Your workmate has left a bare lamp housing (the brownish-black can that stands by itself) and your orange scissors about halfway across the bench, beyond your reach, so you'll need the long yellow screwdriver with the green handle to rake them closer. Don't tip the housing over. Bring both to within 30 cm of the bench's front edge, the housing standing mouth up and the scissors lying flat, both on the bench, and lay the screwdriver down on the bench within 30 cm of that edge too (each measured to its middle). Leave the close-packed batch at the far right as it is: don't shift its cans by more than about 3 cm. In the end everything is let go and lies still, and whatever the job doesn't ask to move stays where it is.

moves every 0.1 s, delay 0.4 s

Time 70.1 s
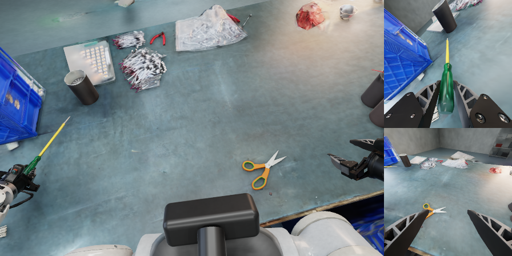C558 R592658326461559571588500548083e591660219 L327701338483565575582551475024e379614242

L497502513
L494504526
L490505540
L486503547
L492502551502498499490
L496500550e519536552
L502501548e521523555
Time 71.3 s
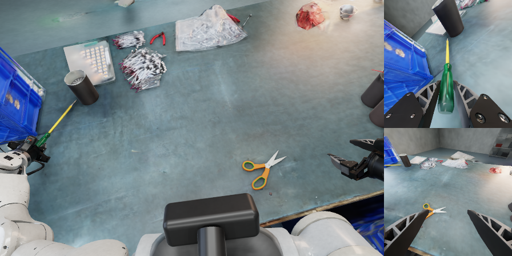C558 R592658326461559571588500548083e591660219 L325705373483564575582552474024e389644266

L522502508499510500490
L528504509499512499490
L529505508499512499490
L530506507499512500490
L530505506498512500490
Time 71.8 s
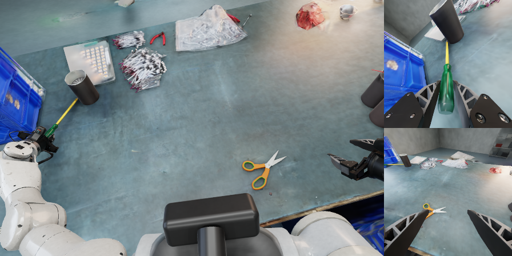C558 R592658326461559571588500548083e591660219 L331706380488563576580552470025e393644275

L531506505498513499490
L531506503498512499490
L531505503498511498490
L530505501496510496490e504504504
L531504500495510494490
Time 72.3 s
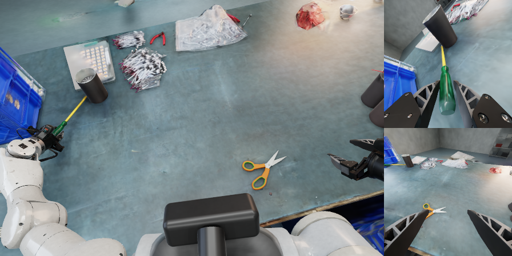C558 R592658326461559571588500548083e591660219 L340706383500563578574552458028e393644276

L534503501495509493490
L534502501494508493490
L534501501494507493490
L535501501494507493490
L535501499493508493490
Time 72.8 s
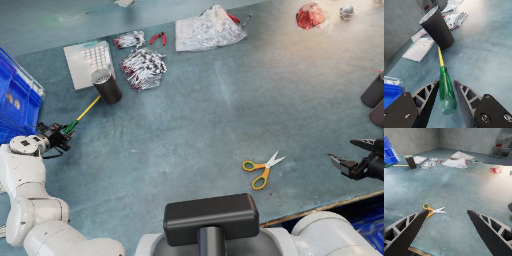C558 R592658326461559571588500548083e591660219 L353706384516566574570546445031e394644278

L535501499493508493490
L534501497493507493490
L532501496492507494490
L533501495492508494490
L534501495492507494490
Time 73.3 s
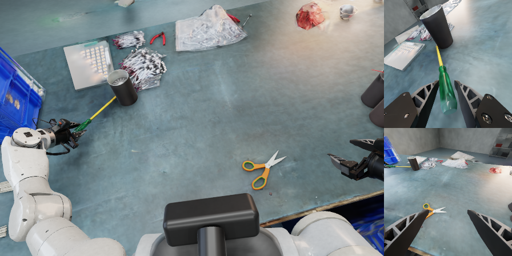C558 R592658326461559571588500548083e591660219 L369705384533570564568530433032e396643281

L528501494493506495490
L526500495494506495490e508502509
L517501497496504497490e507502507
L508500499
L503501499
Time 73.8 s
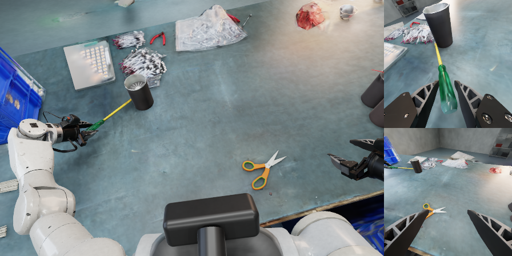C558 R592658326461559571588500548083e591660219 L381705382544573552564515425032e397643284

L503501499
L502501499
L502501499
L502501499
L502501499
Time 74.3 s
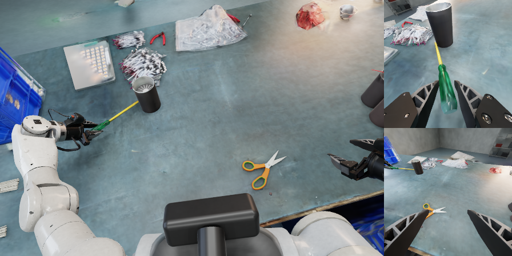C558 R592658326461559571588500548083e591660219 L386705381549573548561511422032e399643286

L502501499
L502501499
hold
hold
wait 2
L500501500501497499490
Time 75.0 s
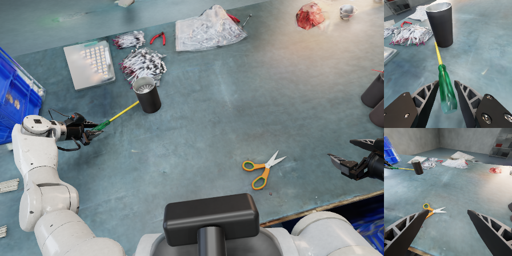C558 R592658326461559571588500548083e591660219 L386704381549573547561510421032e399644285

L499501501502493499490
L497500502503491499490
L497498502503490499471
L497499502503489499473
L498499502503490500474
L498499502503491500476
L497498502503492500477
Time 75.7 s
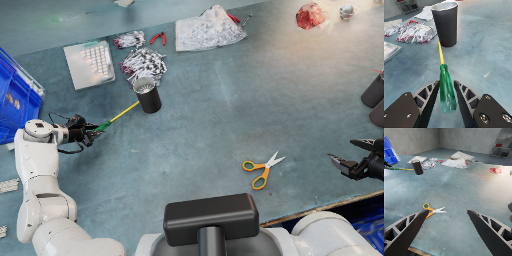C558 R592658326461559571588500548083e591660219 L386706381545571553569510428028e397648279

L496498501502496500477
L495497501
L494496502
L495496502
L495496502
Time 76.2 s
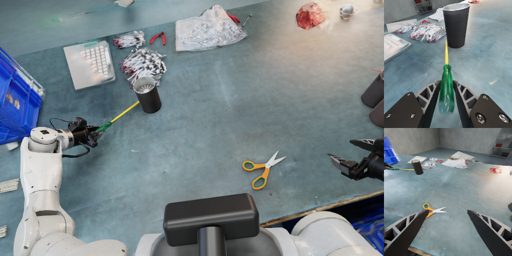C558 R592658326461559571588500548083e591660219 L386707381538569562579511439024e395653270

L496497502
L497498501
L498498501
hold
hold
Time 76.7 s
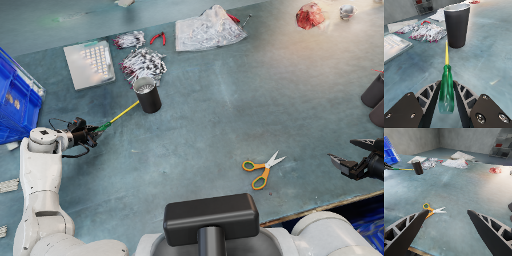C558 R592658326461559571588500548083e591660219 L386706382538568562579512440024e395653270

hold
hold
L498508507503502499490
L496515513507505497490
L506517518504504496490
L512513521501501498490
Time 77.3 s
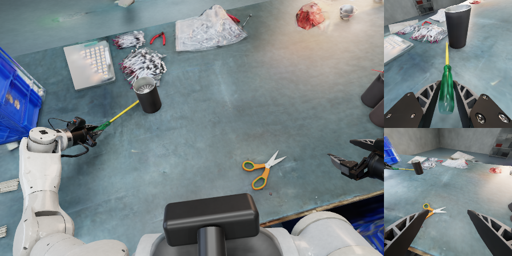C558 R592658326461559571588500548083e591660219 L385706382537568563579512440024e396652272

L520507515501502499490
L521506505500503499490
L523504502499506499490
L529503502499509498490
L532502501499511498490
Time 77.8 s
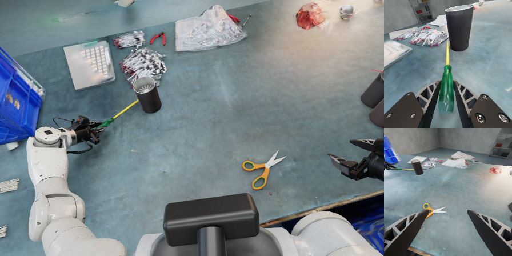C558 R592658326461559571588500548083e591660219 L388711391542562566576514437024e401651282

L530502499498510499490
L530502498498509499490
L531502497498510499490
L533502497498510498490
L531501497498510498490
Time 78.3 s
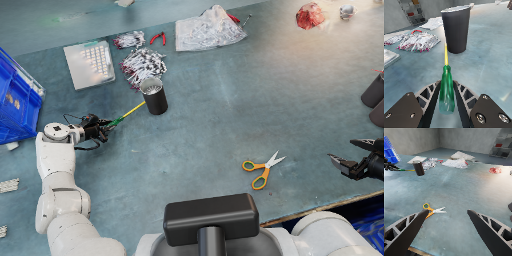C558 R592658326461559571588500548083e591660219 L398711392551562560569512429024e404651286

L529502495498510499490
L530502494498510499490e509505505
L530502493498510499490
L531501493498510498490
L528501492498510498490
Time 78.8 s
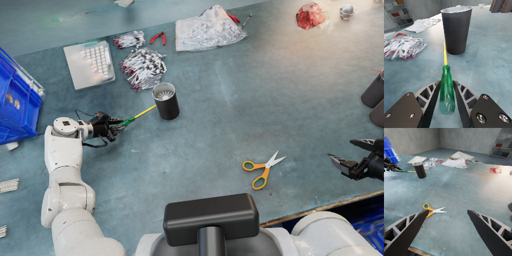C558 R592658326461559571588500548083e591660219 L411711391560563550558509419025e407651289

L527501491498510499490
L525501489498510499490
L523501487497510499490
L521502485497510499490
L519501485498511499490
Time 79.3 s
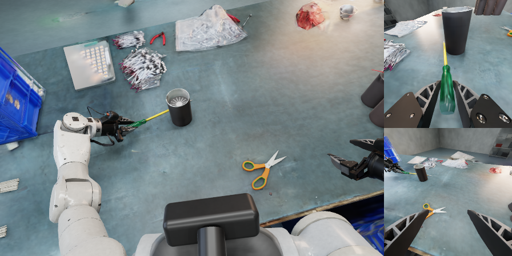C558 R592658326461559571588500548083e591660219 L423711388568563539545506411025e410651292

L519502484498511499490
L519502484497511499490
L517501484498511500490
L517501484499511500490e500498502
L516502484500512500490
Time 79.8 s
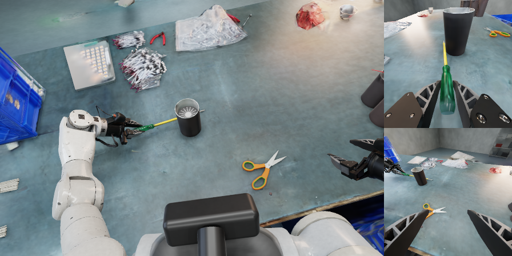C558 R592658326461559571588500548083e591660219 L431711382574563525531502405025e412651293

L514503483499512500490
L514502483499512500490
L513502483499512500490
L510502483499512501490
L509503483499511501490
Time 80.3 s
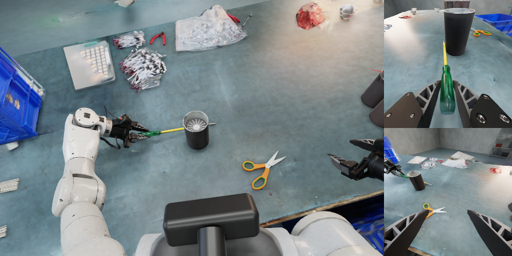C558 R592658326461559571588500548083e591660219 L438711375577563511513501401025e412650294

L508504481499511501490
L508503479499512501490
L507503476499511501490
L506503473499510502490
L504503465499506501490
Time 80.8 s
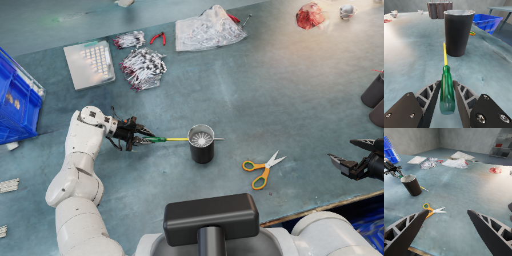C558 R592658326461559571588500548083e591660219 L444711368578562497495501400025e410646295

L504504459499504500490
L502504454499503500490
L505502455499503499490
L504502458499503499490
L504502463
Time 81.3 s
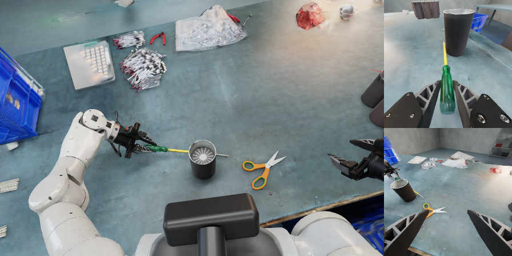C558 R592658326461559571588500548083e591660219 L445711355576563489485501401025e401644287

L504501478
L504501490
L504501496
L503501496
L503501496
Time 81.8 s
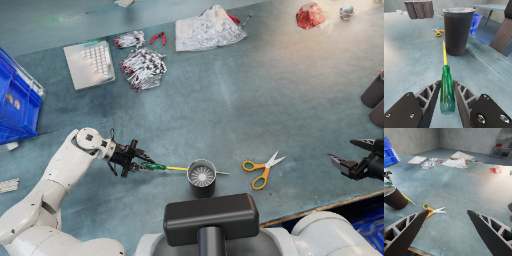C558 R592658326461559571588500548083e591660219 L445711339576563488483501401025e391642273

L502501496
L502501497
L501501498
hold
hold
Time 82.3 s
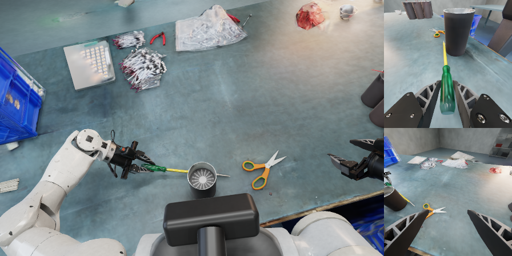C558 R592658326461559571588500548083e591660219 L445711338577563487482501402025e390642272

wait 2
L497500510
L494499522500499500490
L486501507501490498490
L478504487501482495490
L475509467500480494490
L484507464501480493490
L486507461501479493490
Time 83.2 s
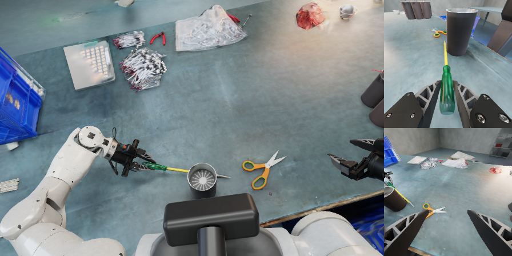C558 R592658326461559571588500548083e591660219 L445711341579561490486502401024e390642271

L488508461501479493490
L492510467500483494490
L495512475500487496490
L497514489501492498490
L497517497500497500490
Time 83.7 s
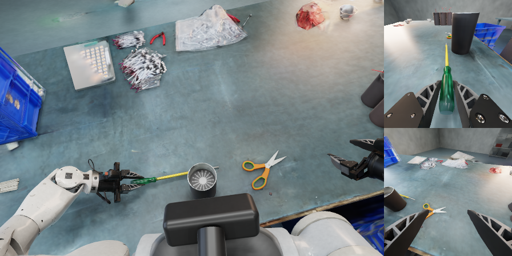C558 R592658326461559571588500548083e591660219 L434717322583551522524502403024e382634250

L497510503500499501519e503513497
L497503503500499501519e502507496
L497500503501499500516
L498500503
L497500503
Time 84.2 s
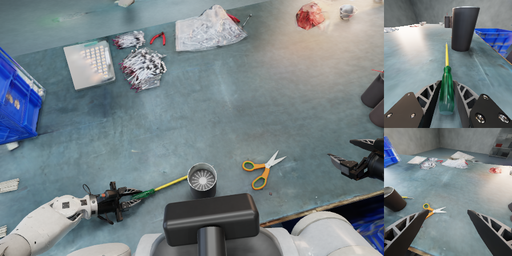C558 R592658326461559571588500548083e591660219 L434723315583548530535500406025e381630245

L497500503
L497500503
L498499502
L499499502
hold
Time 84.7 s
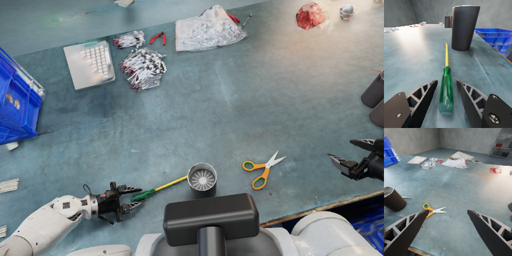C558 R592658326461559571588500548083e591660219 L434724315583547531535500406041e381632244

hold
L500485501500500500510
L500470501500500500510
L498451500500500500526
L498440497500500500522
L497448496501501500523
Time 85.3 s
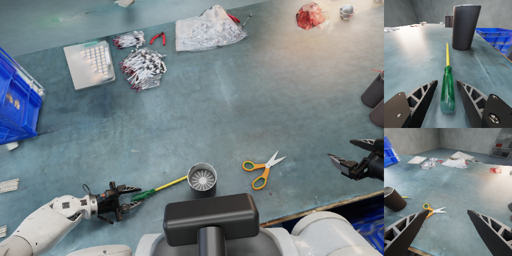C558 R592658326461559571588500548083e591660219 L433722316582547531536500407045e381628243

L499462496500502500513
L500482497499501500507e502479503
L500494499e501490505
L502503495
L501501498
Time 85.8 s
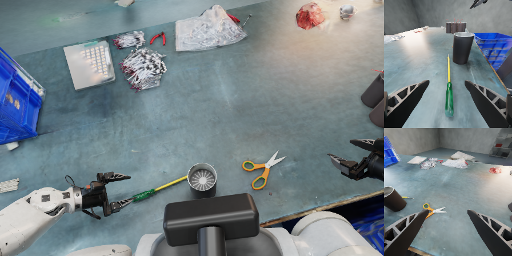C558 R592658326461559571588500548083e591660219 L431697315582548532536500407082e379610240

hold
hold
hold
hold
hold
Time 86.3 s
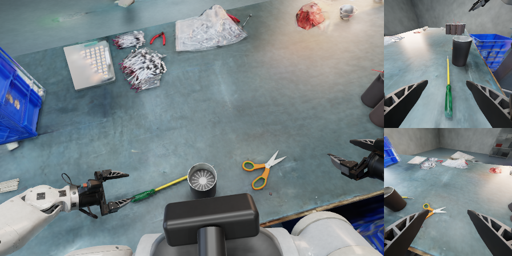C558 R592658326461559571588500548083e591660219 L431696315582548532536500407082e380606240

hold
hold
hold
hold
hold
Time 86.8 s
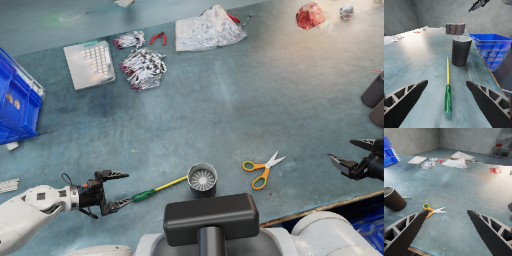C558 R592658326461559571588500548083e591660219 L431696315582548531536500407082e380606240

hold
hold
hold
hold
hold
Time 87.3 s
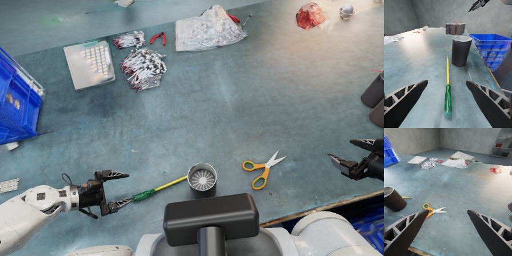C558 R592658326461559571588500548083e591660219 L431696315582548531536500407082e380606240

done
